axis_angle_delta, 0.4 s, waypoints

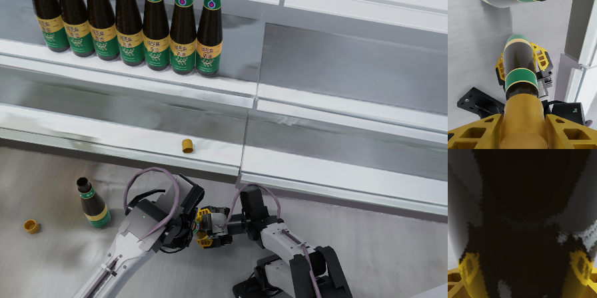R 205 -100 94, 37 83 -41, 92 -28 28, 59. L 169 -41 272, 23 -35 -91, 75 -54 39, 33. Camera -130 81 1108, 46 -30 -84, -41 -91 10

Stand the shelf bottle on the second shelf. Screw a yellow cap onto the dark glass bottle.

right position: 0.0 0.1 0.4; rotation: 0.99 0.05 -0.10 0.8; gripper: 1.8
left position: 0.5 -0.9 -1.5; rotation: 0.84 0.53 -0.08 4.5; gripper: 0.0
